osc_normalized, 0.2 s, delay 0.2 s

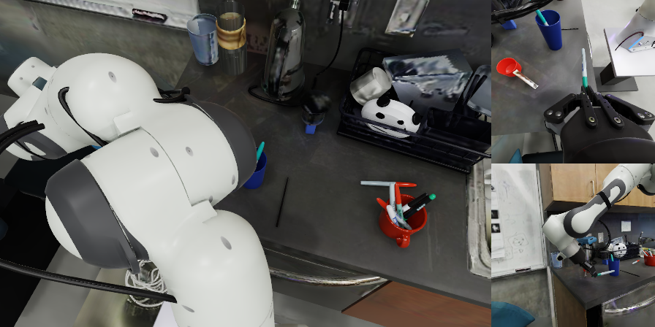R 330 345 87, -5 -62 -78, -100 6 1, 12. Camera 14 -17 836, 47 17 -86, 31 -95 -2

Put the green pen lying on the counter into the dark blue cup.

[-0.007, -0.013, 0.024, 0.020, -0.003, 0.000, 1.00]
